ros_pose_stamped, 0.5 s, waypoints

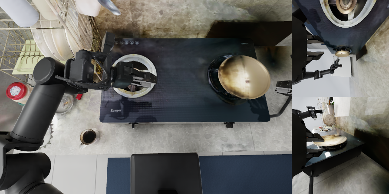R 408 -376 242, 41 71 -57, -29 -49 -82, 25. L 405 141 336, 0 -87 -49, 1 -49 87, 29. Camera 210 158 826, 28 -1 -96, -2 -100 0
right_pose: {position: {x: 0.4077, y: -0.3760, z: 0.2417}, orientation: {x: -0.855, y: 0.233, z: -0.115, w: 0.449}}
right_gripper: {position: 0.0248}
left_pose: {position: {x: 0.4048, y: 0.1412, z: 0.3364}, orientation: {x: 0.862, y: 0.003, z: -0.003, w: 0.507}}
left_gripper: {position: 0.0291}

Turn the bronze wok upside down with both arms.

right_pose: {position: {x: 0.4339, y: -0.3379, z: 0.2069}, orientation: {x: -0.859, y: 0.234, z: -0.111, w: 0.442}}
right_gripper: {position: 0.0243}
left_pose: {position: {x: 0.4036, y: 0.1472, z: 0.3373}, orientation: {x: 0.863, y: 0.003, z: -0.004, w: 0.506}}
left_gripper: {position: 0.0300}
